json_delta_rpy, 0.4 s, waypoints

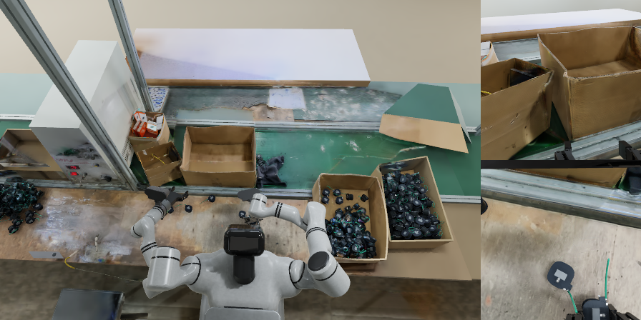R 311 -37 20, 14 3 -99, 22 -97 0, 34. L 421 328 111, 77 -21 -60, -28 -96 -2, 66. Camera -152 6 1323, 53 2 -85, 3 -100 0

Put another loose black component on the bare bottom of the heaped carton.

{"right": {"position": {"x": 5.5, "y": -87.6, "z": 130.4}, "rotation": {"roll": -0.2, "pitch": 0.1, "yaw": 0.8}, "grip": 0.00}}
